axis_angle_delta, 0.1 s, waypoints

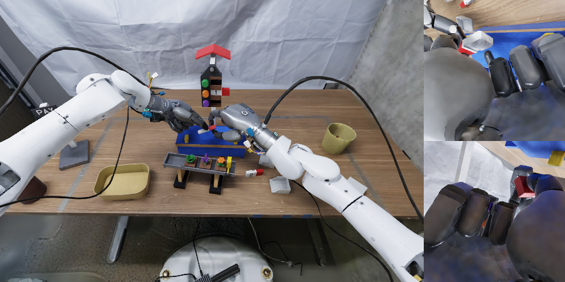R 530 34 163, 46 51 -73, -74 -23 -63, 10, tips -64 -155 216, -64 -172 217, -31 -144 124, -10 -148 122, 4 -150 110. L 526 60 159, -42 -75 -51, 70 9 -71, 43, tips -55 135 228, -53 188 229, -23 143 133, -4 147 129, 10 155 118. Camera 42 15 612, 69 3 -73, 3 -100 -1

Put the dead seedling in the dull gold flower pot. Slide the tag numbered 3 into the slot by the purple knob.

right position: 0.1 -0.1 0.0; rotation: 0.20 -0.15 -0.97 0.6; gripper: 0.0; middle: 0.0 0.0 0.0
left position: 0.5 1.0 0.5; rotation: -0.72 0.50 -0.47 0.4; gripper: 6.3; thumb: -0.2 -0.4 0.1; index: -0.2 0.5 0.1
